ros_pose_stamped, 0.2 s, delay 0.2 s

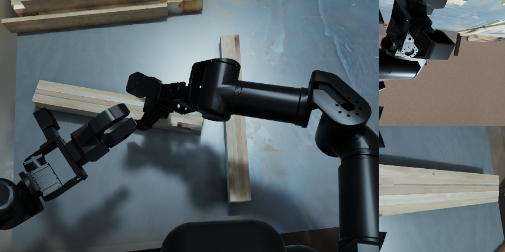R 480 151 76, 21 67 -71, 96 -29 0, 94. L 387 114 298, 50 -87 0, 0 0 100, 94. Camera 145 28 1012, 26 -3 -96, -12 -99 0
right_pose: {position: {x: 0.4799, y: 0.1511, z: 0.0755}, orientation: {x: -0.744, y: -0.551, z: -0.305, w: 0.223}}
right_gripper: {position: 0.0944}
left_pose: {position: {x: 0.3870, y: 0.1136, z: 0.2979}, orientation: {x: 0.682, y: 0.184, z: 0.180, w: 0.685}}
left_gripper: {position: 0.0944}

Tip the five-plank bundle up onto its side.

right_pose: {position: {x: 0.4852, y: 0.1641, z: 0.0583}, orientation: {x: -0.745, y: -0.550, z: -0.304, w: 0.222}}
left_pose: {position: {x: 0.3869, y: 0.1138, z: 0.2978}, orientation: {x: 0.682, y: 0.184, z: 0.180, w: 0.685}}
left_gripper: {position: 0.0940}
